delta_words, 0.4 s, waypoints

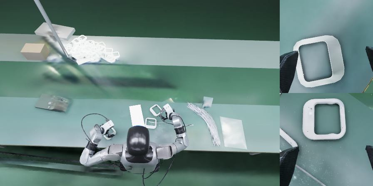R 212 1114 479, -38 76 53, 82 1 57, 82. L -206 1118 332, 44 86 25, 57 -4 -82, 81. Camera 1191, 1 86 51, 100 -1 0

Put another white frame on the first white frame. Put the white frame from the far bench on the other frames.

R left 1 up 3 away 11 tipright 1 L left 25 up 6 near 3 tipaway 2 ccw 3 tipleft 1 open 1
